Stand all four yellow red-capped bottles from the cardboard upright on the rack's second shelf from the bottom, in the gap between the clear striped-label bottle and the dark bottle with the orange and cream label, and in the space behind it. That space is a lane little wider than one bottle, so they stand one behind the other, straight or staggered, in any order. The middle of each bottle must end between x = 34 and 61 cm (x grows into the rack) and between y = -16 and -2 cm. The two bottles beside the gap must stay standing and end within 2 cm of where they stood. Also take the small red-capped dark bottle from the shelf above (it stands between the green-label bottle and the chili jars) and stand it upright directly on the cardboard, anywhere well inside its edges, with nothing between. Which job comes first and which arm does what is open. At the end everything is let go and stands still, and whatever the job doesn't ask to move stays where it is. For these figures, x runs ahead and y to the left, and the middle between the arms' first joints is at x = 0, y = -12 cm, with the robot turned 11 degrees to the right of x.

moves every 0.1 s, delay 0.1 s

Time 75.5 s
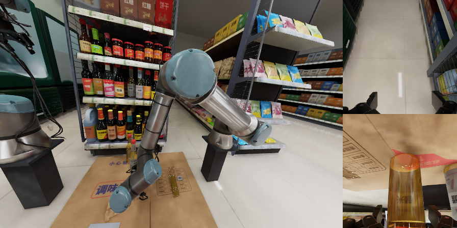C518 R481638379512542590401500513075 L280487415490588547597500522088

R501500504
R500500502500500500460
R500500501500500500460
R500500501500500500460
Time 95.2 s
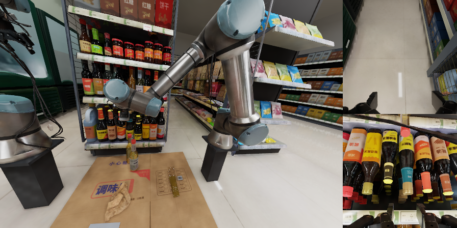C518 R443552397474545585404500471042 L280487415490588547597500522088

R543591440496485498540
R544591441496485498533
R541594445497485498517
R539596449498486499508
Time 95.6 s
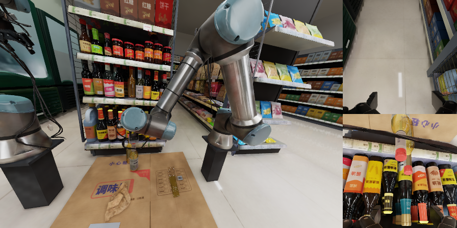C518 R454577381463549579409500458081 L280487415490588547597500522088

R531602461501488500506
R524606471503490501500
R514602486505493502500
R506597497506495504500
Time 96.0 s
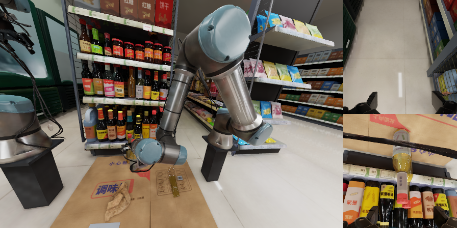C518 R460598372456549575414500450087 L280487415490588547597500522088

R501578504506497504500
R499561507505498503500
R500540506503499502500
R500524504
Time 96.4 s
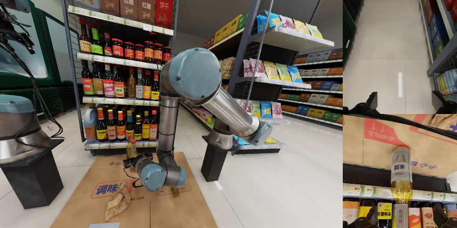C518 R461618372452544576415500447087 L280487415490588547597500522088

R500512503
R500506502
R500503502
R500502502
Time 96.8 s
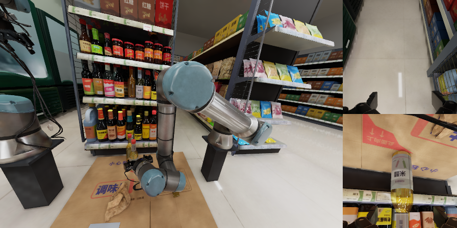C518 R461622372451543576416500446087 L280487415490588547597500522088

hold
hold
hold
hold
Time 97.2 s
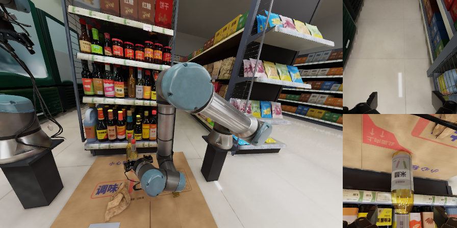C518 R461622373452543576415500447087 L280487415490588547597500522088

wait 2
R498504502
R497508505
R492520514
R488532522
R483539531501500500488
R479543537501500500488
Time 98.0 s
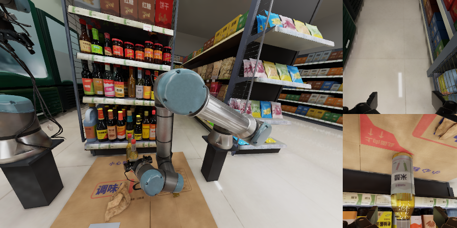C518 R459626376452543576415500447087 L280487415490588547597500522088

R477537540501500500488
R475530542
R478521537500500500493
R481514531
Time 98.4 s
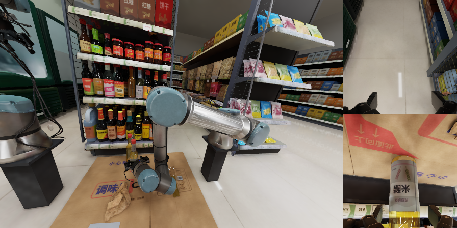C518 R454635385452542577415500447075 L280487415490588547597500522088

R487508521500500500460
R492504513500500500460
R496502507500500500460
R498501503
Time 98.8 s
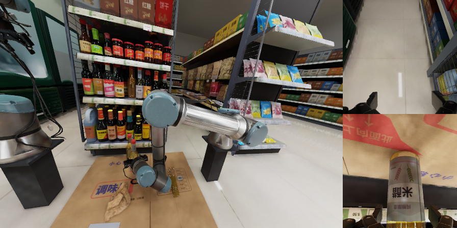C518 R450638391452542577415500447068 L280487415490588547597500522088

R499501501500500500460
R500501501500500500460
R500501500500500500460
R500501500500500500460
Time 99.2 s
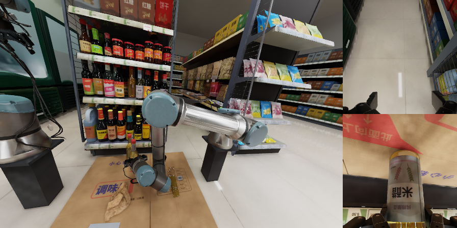C518 R450638391452542577415500447057 L280487415490588547597500522088

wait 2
R500494500
R500487500499501499490
R500468500497502499490
R500449500496504499490
R500426500494505498490
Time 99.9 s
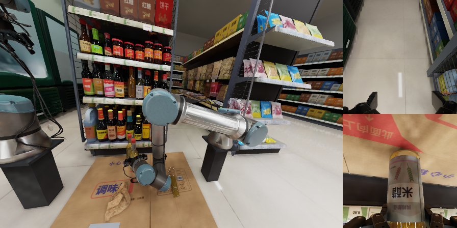C518 R450635391453543577415501447057 L280487415490588547597500522088

R500409500493506498490
R500398501492507497490
R499391503492508497490
R496388506491508497490
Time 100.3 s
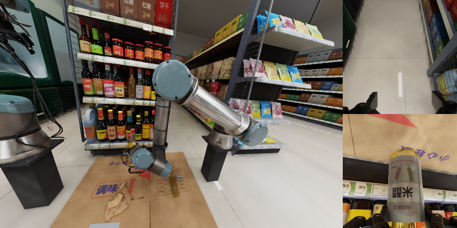C518 R449616391457548577413500451057 L280487415490588547597500522088

R493387510490509497490
R489388515490509497490
R485388519489509496490
R482389523489510496490
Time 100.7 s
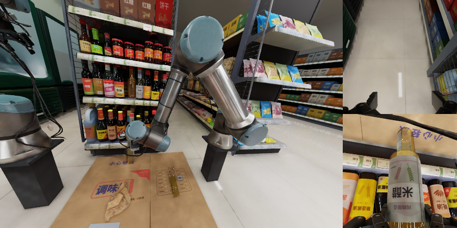C518 R446586394465556575409499458057 L280487415490588547597500522088

R478389525489510496490
R476389526489510496490
R476389527489510496490
R475390527488510496490
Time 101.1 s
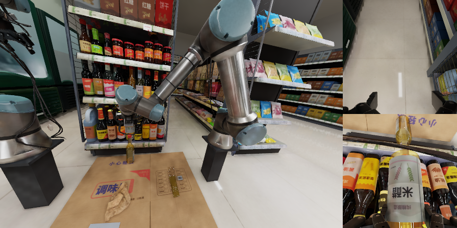C518 R440561400474564572406499466057 L280487415490588547597500522088

R475390528488510496490
R477398526489510497490
R480406523490509497490
R484423518493507498490
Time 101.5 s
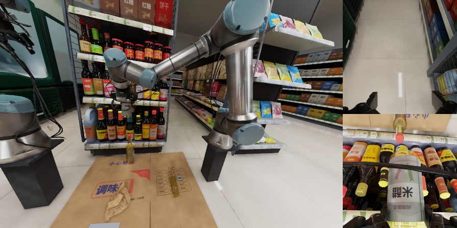C518 R435540406481571568404500473057 L280487415490588547597500522088

R488438514494506499490
R493458509496504499490
R496473506498502500490
R498484503
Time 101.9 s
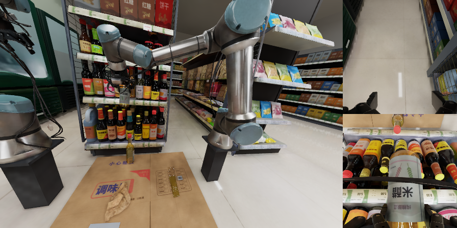C518 R431525409486575565402501478057 L280487415490588547597500522088

R499490501
R500493501
R500495500
R500496500
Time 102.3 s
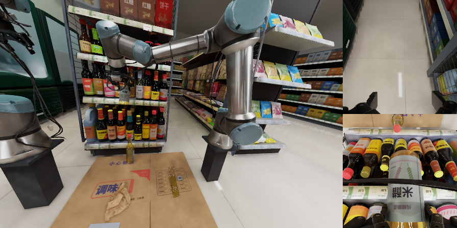C518 R431522410486575564402501479057 L280487415490588547597500522088

R500497500
hold
hold
hold
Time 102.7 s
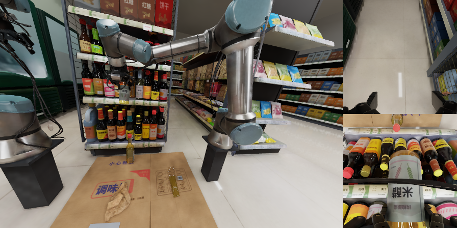C518 R431521410486575564402500479057 L280487415490588547597500522088

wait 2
R499501503
R499501507
R496501518
R494502528
R492502539
R490503547
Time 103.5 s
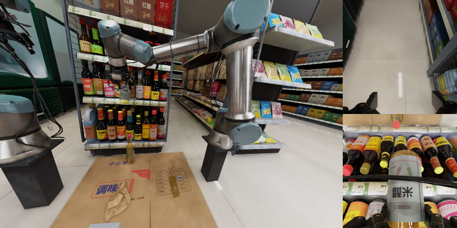C518 R430521413486575565402500478057 L280487415490588547597500522088

R489503551
R488503553
R490498546
R491493540501501500490
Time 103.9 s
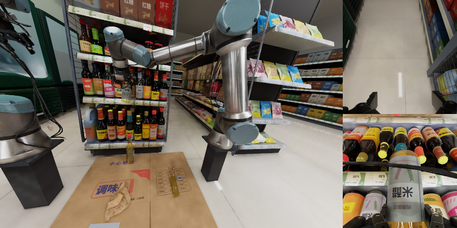C518 R428521425486575565402500479057 L280487415490588547597500522088

R493487532504501500490
R494482526506501501490
R494485525511500502490
R494489524515500503490
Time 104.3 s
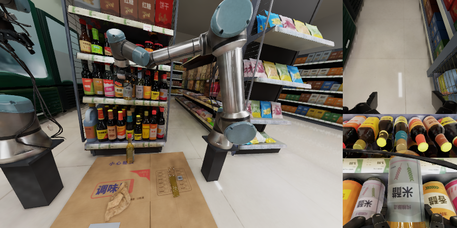C518 R426518433486573567402500479057 L280487415490588547597500522088

R494494525519500504490
R495499524521500504490
R496501523522500504490
R496502522522500504490
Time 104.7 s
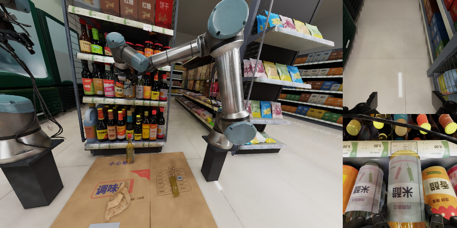C518 R424515439483562576402500479057 L280487415490588547597500522088

R497505520519500503490
R498506517517500503490
R498509512513500502490
R499510509510500501490
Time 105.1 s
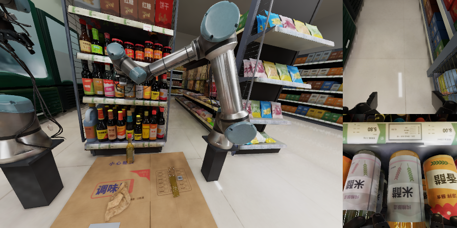C518 R423515444481548586402500479057 L280487415490588547597500522088

R499509505506500501490
R500507503504500500490
R500506501
R500505500
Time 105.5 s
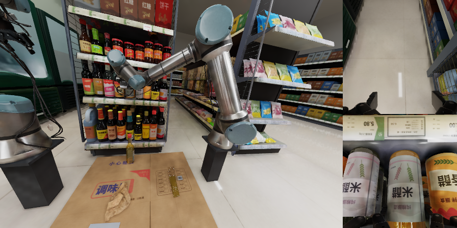C518 R423517446481542589402500479057 L280487415490588547597500522088

R500504500
R500504500
R500503500
R500502500
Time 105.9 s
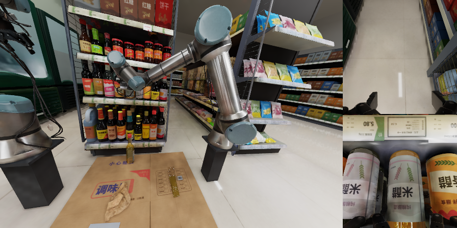C518 R423517446481542589402500479057 L280487415490588547597500522088

hold
hold
hold
R500501499499500500514
R500501499499500500509
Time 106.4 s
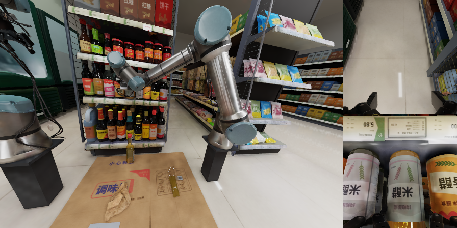C518 R423517446481542589402500479057 L280487415490588547597500522088

R501501494499500500509
R502501490499500500509
R505501476500500500509
R507498464
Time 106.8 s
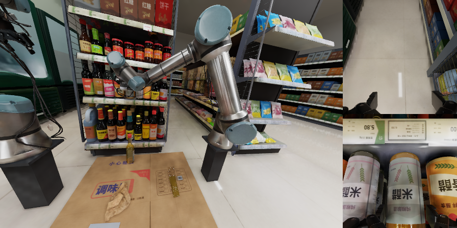C518 R423518445481542589402501479067 L280487415490588547597500522088

R509504457500502501500
R510511454
R510520459499504500460
R509527464499505500460
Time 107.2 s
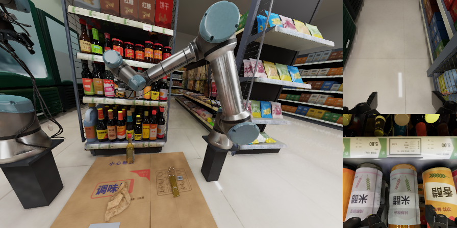C518 R425520436482542589402500480066 L280487415490588547597500522088

R507530477499504500460
R504531487500503500490
R501528501500502500460
R499524511500501500460
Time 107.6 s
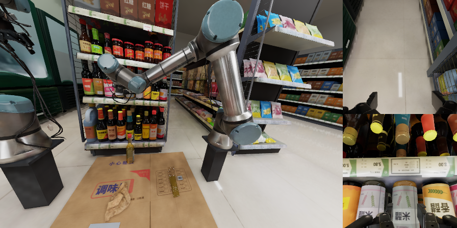C518 R427526430485543589401500483034 L280487415490588547597500522088

R497516520500501501473
R497510528500501500474
R496506532500500500477
R495503534500500500488
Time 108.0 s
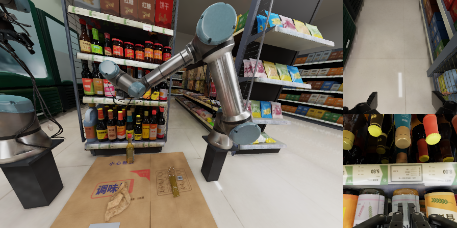C518 R426531433486543589401500484006 L280487415490588547597500522088

R495501535
R494499535
R494499536
R494499536
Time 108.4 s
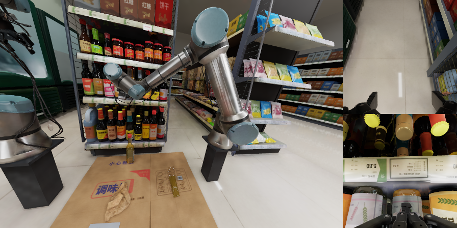C518 R425532441486543589401501484000 L280487415490588547597500522088

R495499533
R495498529
R497498521
R498498514
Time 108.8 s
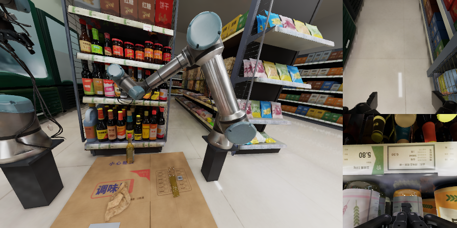C518 R424532449486543589401501484000 L280487415490588547597500522088

R498498509
R499499505
R499499503
R499499502
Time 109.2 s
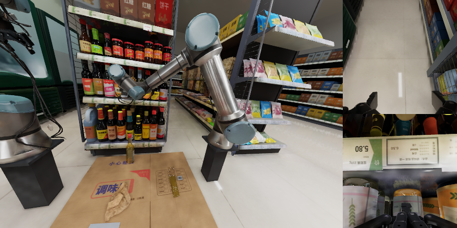C518 R424532451486543589401501484000 L280487415490588547597500522088

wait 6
R502499493
R503499486
R508498466
R512497447
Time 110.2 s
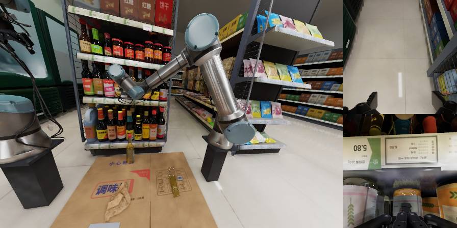C518 R423532450486543589401500484000 L280487415490588547597500522088

R516496428
R519495414
R521501406500500500540
R522508402500500500540
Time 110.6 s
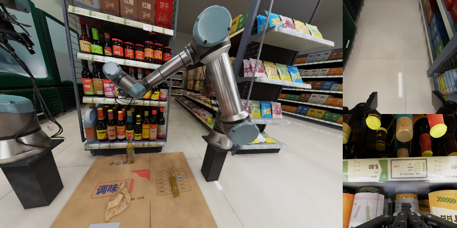C518 R427531435486543589401500484000 L280487415490588547597500522088

R521530409499500500540
R521550416498501500540
R519571426497501500540
R518586434497501499540
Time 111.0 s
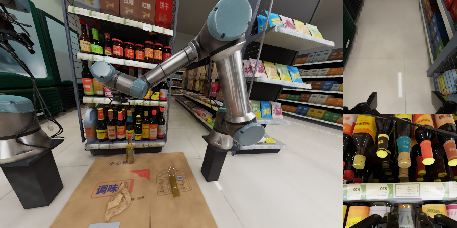C518 R431537414486544589401500485031 L280487415490588547597500522088

R517597440497501499540
R516602443496501499540
R516604445496501499540
R516605446496501499533
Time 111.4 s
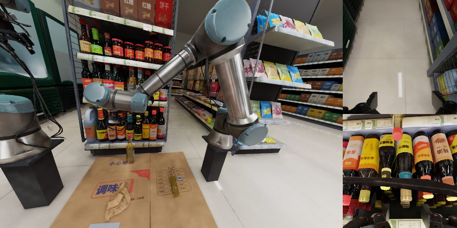C518 R435558399487547588401499486062 L280487415490588547597500522088

R516607451497502499517
R515609455498502499508
R512612467501501500506
R509613477503501500500
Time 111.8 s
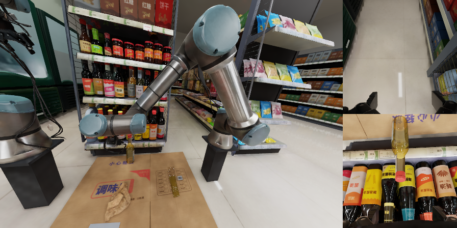C518 R439584387489549586401500487086 L280487415490588547597500522088

R506608490505500501500
R504601500507500501500
R503580505507500501500
R502562507506500501500
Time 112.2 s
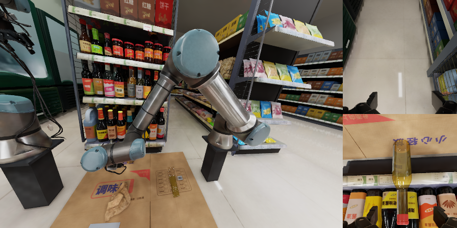C518 R440609384489546588401500488087 L280487415490588547597500522088

R501540506504500500500
R501524504
R501513502
R501506501
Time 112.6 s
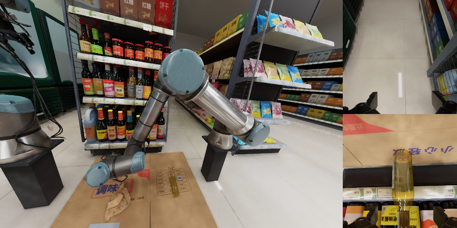C518 R440621385489542590401500488087 L280487415490588547597500522088

R500503500
hold
hold
hold
